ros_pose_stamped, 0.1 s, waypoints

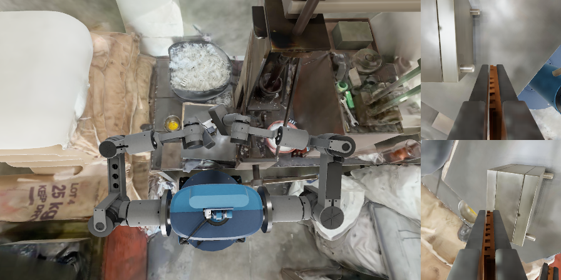R 411 -10 260, 34 32 -88, -75 -47 -46, 0. L 337 23 229, 11 -19 -97, -85 -52 0, 0. Camera 17 27 1223, 30 -2 -96, -3 -100 1
right_pose: {position: {x: 0.4108, y: -0.0097, z: 0.2605}, orientation: {x: -0.854, y: 0.460, z: -0.075, w: 0.230}}
right_gripper: {position: 0.0000}
left_pose: {position: {x: 0.3368, y: 0.0235, z: 0.2285}, orientation: {x: 0.866, y: -0.487, z: 0.097, w: 0.057}}
left_gripper: {position: 0.0000}

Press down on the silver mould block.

right_pose: {position: {x: 0.4177, y: -0.0040, z: 0.2244}, orientation: {x: -0.841, y: 0.492, z: -0.042, w: 0.221}}
left_pose: {position: {x: 0.3371, y: 0.0234, z: 0.2279}, orientation: {x: 0.866, y: -0.487, z: 0.097, w: 0.058}}
